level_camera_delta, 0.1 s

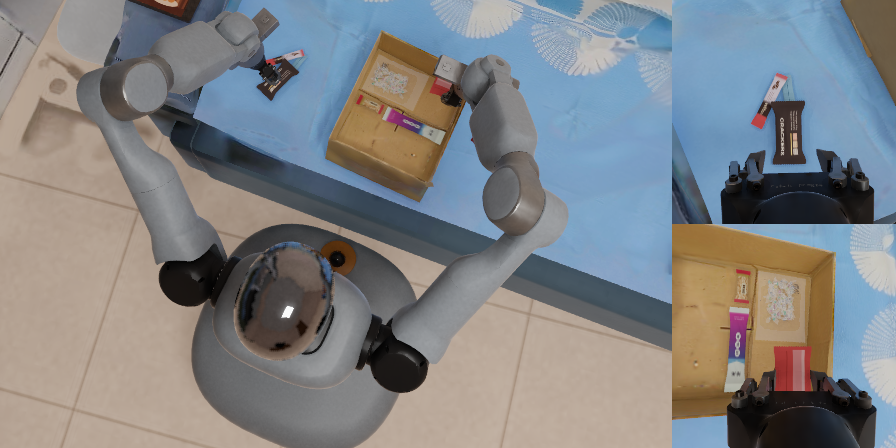R 261 1592 630, -11 94 32, 40 -25 88, 41. L -165 1641 687, 14 98 14, 71 0 -71, 62. Camera 1737, 0 98 19, 100 0 0

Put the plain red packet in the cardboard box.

R499501501500500500493 L500501501500500500501
